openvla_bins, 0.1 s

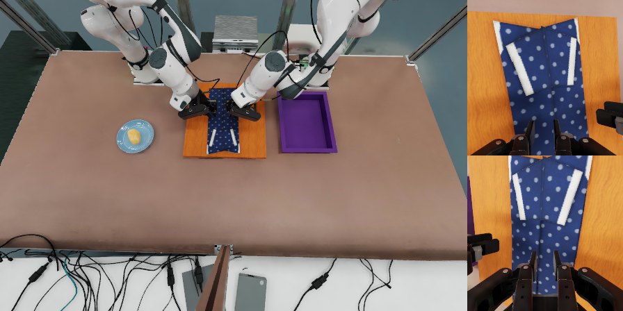R -104 -196 867, 38 31 87, -92 19 34, 26. L -1 -193 867, -38 29 88, -92 -21 -33, 27. Camera 932, 0 -32 -95

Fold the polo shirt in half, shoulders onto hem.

125 133 125 123 125 115 76 132 133 125 123 130 140 76
